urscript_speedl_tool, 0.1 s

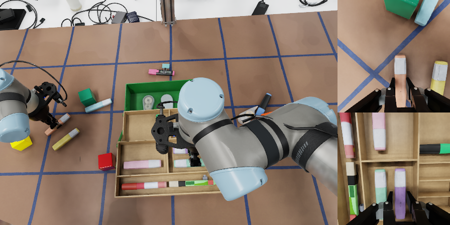R 36 630 166, 0 100 0, -3 0 100, 29. L -486 775 313, 0 100 0, 74 0 -68, 23. Camera 793, -5 91 41, 100 5 0

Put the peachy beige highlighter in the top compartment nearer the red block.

speedl(in_tool([-0.017, 0.010, -0.133, -0.01, 0.00, -0.07]), a=5) # right
rq_move(170) # right
speedl(in_tool([0.022, 0.065, -0.122, 0.01, 0.01, 0.13]), a=5) # left
rq_move(255) # left
